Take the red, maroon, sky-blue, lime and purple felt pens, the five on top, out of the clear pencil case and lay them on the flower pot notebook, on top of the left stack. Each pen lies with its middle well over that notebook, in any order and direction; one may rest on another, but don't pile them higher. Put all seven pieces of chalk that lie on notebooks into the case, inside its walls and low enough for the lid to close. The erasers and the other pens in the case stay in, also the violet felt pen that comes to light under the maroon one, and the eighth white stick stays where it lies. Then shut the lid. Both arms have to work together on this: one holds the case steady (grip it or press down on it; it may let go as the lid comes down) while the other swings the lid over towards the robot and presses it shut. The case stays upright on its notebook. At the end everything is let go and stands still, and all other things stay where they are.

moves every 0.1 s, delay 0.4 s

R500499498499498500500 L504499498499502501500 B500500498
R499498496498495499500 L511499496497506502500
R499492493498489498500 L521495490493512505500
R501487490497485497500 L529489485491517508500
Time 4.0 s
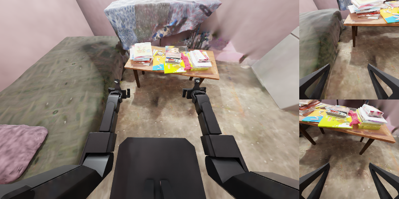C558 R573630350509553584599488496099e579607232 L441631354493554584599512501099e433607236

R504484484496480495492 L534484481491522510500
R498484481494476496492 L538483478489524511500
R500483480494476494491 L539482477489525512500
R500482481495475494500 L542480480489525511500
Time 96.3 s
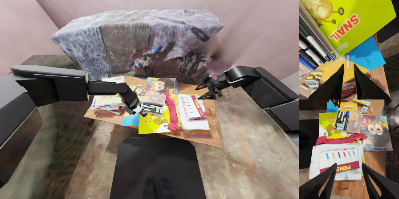C559 R565605321442581505508500600063e628566256 L471638308500600499436499423025e410544303

L498497505
L498497504
L498497504
L499497504
L500498503
L501498502
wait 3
L499504497
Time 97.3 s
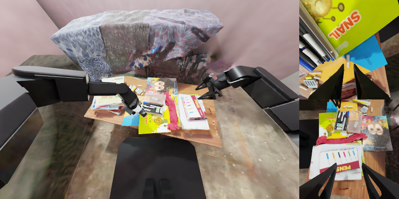C559 R565605321442581505508500600063e628566256 L470638309500600499437500423025e410545302

L497508495
L497510496
L498513494
L498513496
L496511499
L496509500
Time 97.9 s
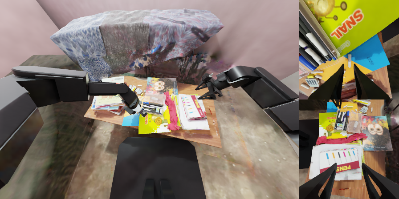C559 R565605321442581505508500600063e628566256 L471639309502600501436502423025e410545302

L497508500
L498506499499500501475
L499505498499500501475
L500505497499501500487
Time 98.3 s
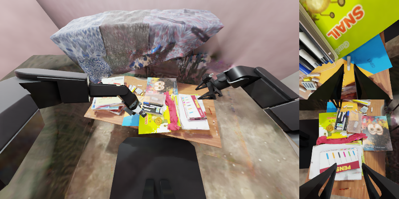C559 R565605321442581505508500600063e628566256 L470641310502600501437502422025e410546302

L500505497499501500494
L500505497499500501494
L499504497499500501494
L500504497
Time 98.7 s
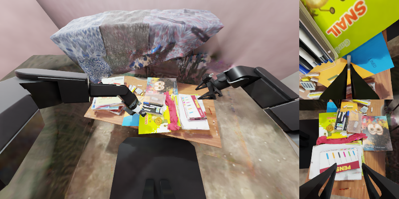C559 R565605321442581505508500600063e628566256 L470642310502600501437502422006e410547302

L500504497
L500504497
L500504497
L500504497
L500504497
L500504497
L500504497
L500504497
L500504497
L500504497
L500504497
L500504497
L501499497
L501495498
L501488499
L502482500
L502471502
L504459504
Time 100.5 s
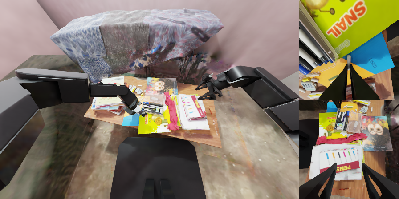C559 R565605321442581505508500600063e628566256 L470642310501600501437501422006e410546302

L518465505502495498494
L528478504502487499494
L546490500501482499494
L564493497501479497494e533526510
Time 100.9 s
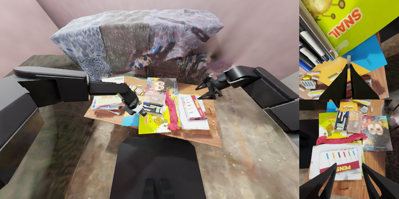C559 R565605321442581505508500600063e628566256 L470637309500600498438498422006e411545303

L562497494500482497494e534529507
L550500492498484497494
L529505498500489498494
L517511501500495499494
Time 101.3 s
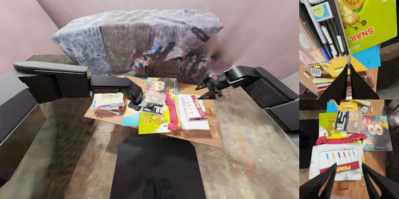C559 R565605321442581505508500600063e628566256 L481629312498600502459501409006e414544305

L504515500
L501513502
L499507501e504498502
L500503501e502496503
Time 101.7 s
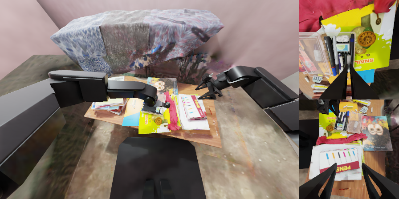C559 R565605321442581505508500600063e628566256 L499631309501600500478500403006e425553307

L499498502500501500514
L499497503500501500507
L498491506501500501505
L498484507
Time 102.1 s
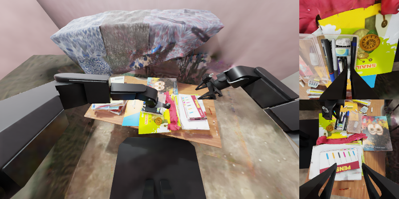C559 R565605321442581505508500600063e628566256 L500635309501600500479500402006e427555306

L489481510502508501513
L480482512503516501513
L461488516505527503508
L441494518506536506500
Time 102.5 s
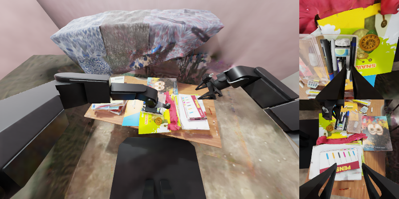C559 R565605321442581505508500600063e628566256 L499634310500600499480499402013e427553307

L431496518505538508500
L434494518505538506500
L450497512504531505500
L463500503502524504500
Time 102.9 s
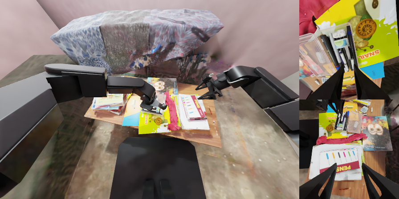C559 R565605321442581505508500600063e628566256 L492631313500600503449502414025e424547308

L481507499501515502500
L489509496499504500500
L491510500
L491510499
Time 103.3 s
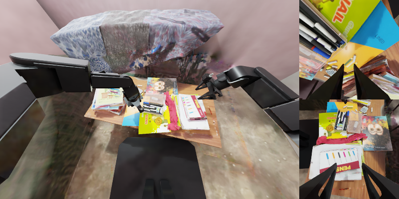C559 R565605321442581505508500600063e628566256 L468633322495599514411502454025e415538307

L492511498
L493511498
L494506500
L494502500
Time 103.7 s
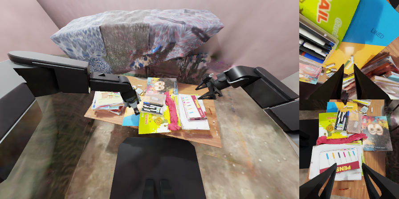C559 R565605321442581505508500600063e628566256 L468635321497599513409503458025e415537307

L495500500
L496500500
L496500500
L496500500
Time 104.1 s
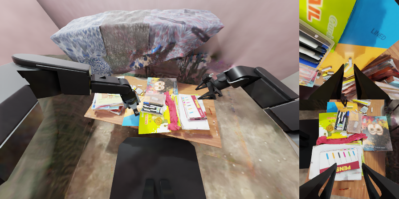C559 R565605321442581505508500600063e628566256 L466638321496599512410502457025e415539307

L497500500
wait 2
L498504498500497500500
L496508495500494500500
L496511493499495500500
L497510494499497500500
L498505502
L499503503
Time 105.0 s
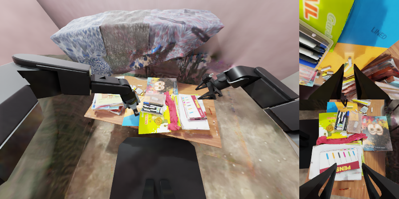C559 R565605321442581505508500600063e628566256 L466639321495599514410502457025e415539307

L500502502
L502502502
L501502501499499499475
L501501501499499499475
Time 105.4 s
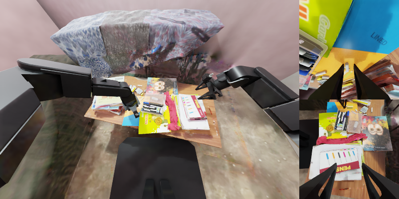C559 R565605321442581505508500600063e628566256 L464642319494599513411501454025e415542306

L501500501500499500488
L501500501500499500493
L501500500500499500493
L500501500500500500493
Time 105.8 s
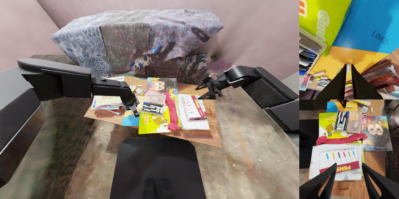C559 R565605321442581505508500600063e628566256 L464643320495599512412501453007e415542306

hold
hold
hold
hold
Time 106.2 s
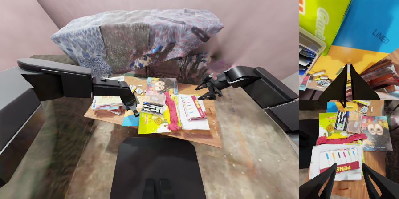C559 R565605321442581505508500600063e628566256 L464643320494599513412501453007e415542306

L501495501
L501489503
L502477505
L504466506
L512462508502496498493
L516465504502492498493
L529479497502479498493
L541487493502467498493
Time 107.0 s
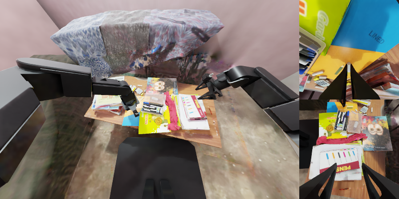C559 R565605321442581505508500600063e628566256 L464639320493599510412498452007e415540306

L545497493502464499493e517529501
L548501486499466499493e523530503
L542500489499472498493
L533499493500478499493
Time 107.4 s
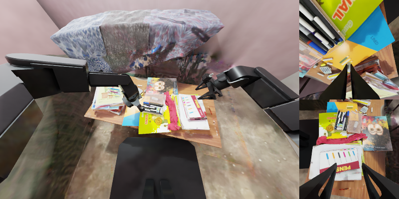C559 R565605321442581505508500600063e628566256 L472628320490599511434501425007e415540306

L522504495500487498493
L516510494499495498493e516500507
L507512498e514493509
L501510501501502502493
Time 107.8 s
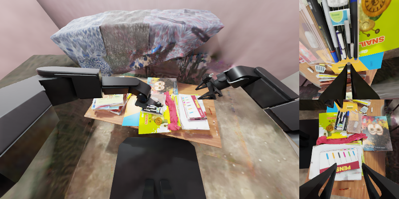C559 R565605321442581505508500600063e628566256 L486629316486599505474501403007e421549307

L501501507502501501493
L501498506
L501496507502501501514
L500495508502501501506
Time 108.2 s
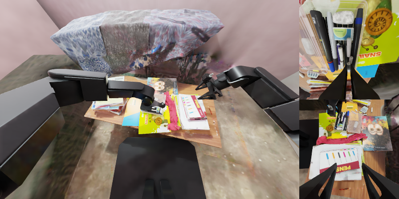C559 R565605321442581505508500600063e628566256 L490634312488599501480499402007e425552307

L500489509e506481509
L500482511e505475511
L494481523503495499509
L488486528502487496509
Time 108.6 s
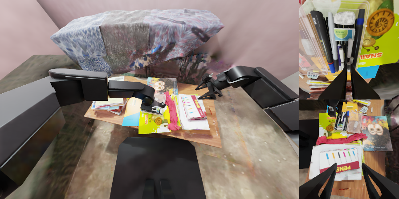C559 R565605321442581505508500600063e628566256 L490635313488599501480499402015e426550308

L474492541501478494506
L461493557502471493500
L459496558503470495500
L466498550502473495500
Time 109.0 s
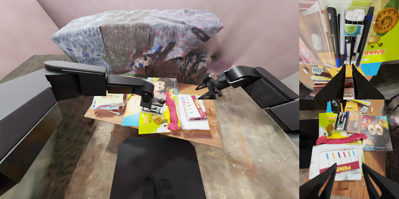C559 R565605321442581505508500600063e628566256 L490631317489599501484500401018e425546309

L481504531501484496500
L486510521502493499500
L492514507
L497513502
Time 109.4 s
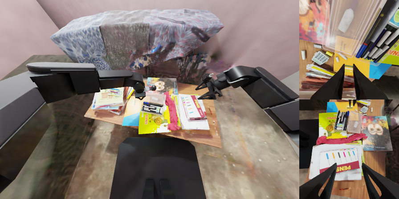C559 R565605321442581505508500600063e628566256 L478631336500600499523499403021e418545306

L498509501
L499508501
L502504501
L504502500
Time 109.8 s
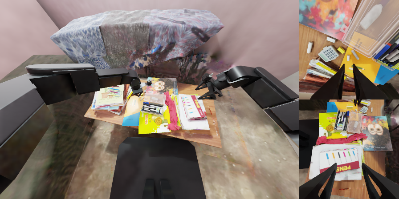C559 R565605321442581505508500600063e628566256 L474635341502600500531499405021e417546306

L505500500
L504499500
L503499500
L504499500
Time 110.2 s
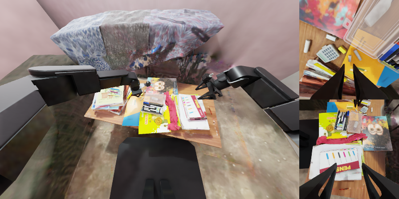C559 R565605321442581505508500600063e628566256 L473637342502600500532500405021e417547305

L504499500
L503499500
hold
hold
hold
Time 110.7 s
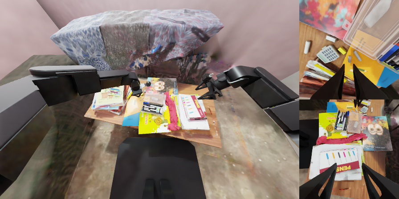C559 R565605321442581505508500600063e628566256 L474637342502600500531500405021e417547306

hold
L502503499
L503506498
L503507499
L500508500
L497508500
L497507500
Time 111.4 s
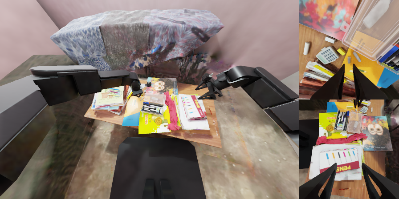C559 R565605321442581505508500600063e628566256 L474637342502600501530500405021e418547306

L498505499
L499504499
L498504498
L498504498
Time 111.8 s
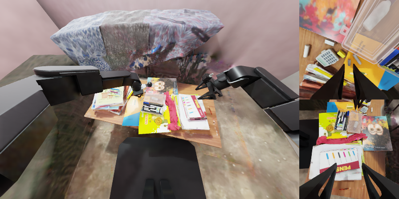C559 R565605321442581505508500600063e628566256 L475639342502600501530501405021e419548306

L498503499
L499502500
hold
hold
hold
